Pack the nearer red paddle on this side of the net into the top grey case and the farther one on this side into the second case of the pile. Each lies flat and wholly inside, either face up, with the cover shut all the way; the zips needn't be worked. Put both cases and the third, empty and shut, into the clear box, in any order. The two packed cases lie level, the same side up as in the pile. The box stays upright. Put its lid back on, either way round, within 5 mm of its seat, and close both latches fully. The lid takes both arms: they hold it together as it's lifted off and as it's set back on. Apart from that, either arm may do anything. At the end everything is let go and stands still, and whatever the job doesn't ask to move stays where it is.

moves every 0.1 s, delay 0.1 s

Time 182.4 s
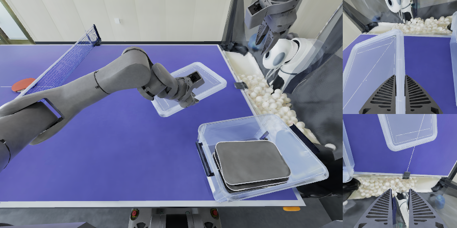C549 R592562394528587542477464590043e610480286 L533612377546570554544535417022e417551305 E500549

R499497502 L561477514501516512490
L551479512501513511490e558430524
L544477511502511509490e552436513
L529481509501507506490
L518486507501504503490
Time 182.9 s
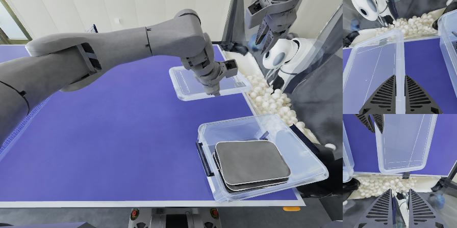C549 R591561395528586542476464590043e609478285 L558607381544579543517540410022e443526319 E500549

L507494504
Re497495498 L502497502e504490499
Re497495498 L499498502e502492499
R500497501 L499497502
L499498502
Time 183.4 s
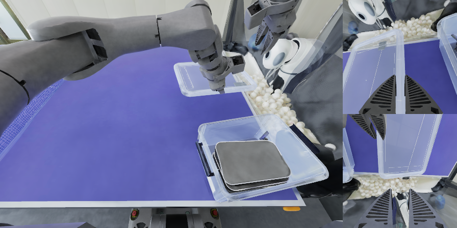C549 R591561395528586542476464590043e608477285 L562605382544579543514541410022e448519319 E500549

L499499502
hold
hold
hold
hold
